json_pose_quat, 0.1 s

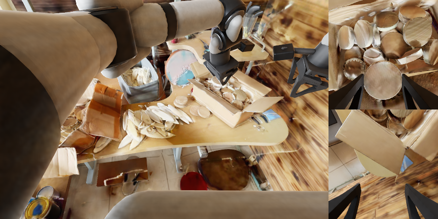R 443 -320 195, 13 7 -99, 94 -33 10, 58. L 547 -140 152, 22 -29 -93, -91 -41 -9, 49. Base. Camera 65 61 483, 70 -1 -71, 0 -100 1
{"right": {"position": [0.443, -0.320, 0.195], "rotation": [0.011, 0.812, 0.579, 0.072], "gripper": 0.058}, "left": {"position": [0.547, -0.140, 0.152], "rotation": [0.061, 0.820, -0.541, 0.174], "gripper": 0.049}, "base": [0.000, 0.000, 0.000]}

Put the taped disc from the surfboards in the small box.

{"right": {"position": [0.443, -0.319, 0.195], "rotation": [0.011, 0.813, 0.578, 0.072], "gripper": 0.059}, "left": {"position": [0.550, -0.156, 0.149], "rotation": [0.062, 0.819, -0.543, 0.173], "gripper": 0.005}}
